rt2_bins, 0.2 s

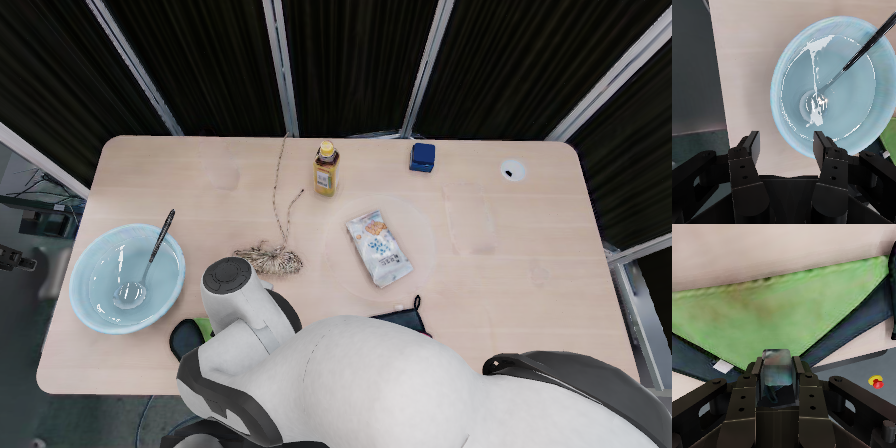R 236 167 91, -30 8 -95, -26 -97 0, 24. L 367 605 230, -1 -25 -97, -1 -97 25, 48. Camera 215 -20 912, 37 2 -93, 6 -100 1

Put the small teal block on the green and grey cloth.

0 128 129 120 128 128 128 255 128 128 128 128 128 128 108
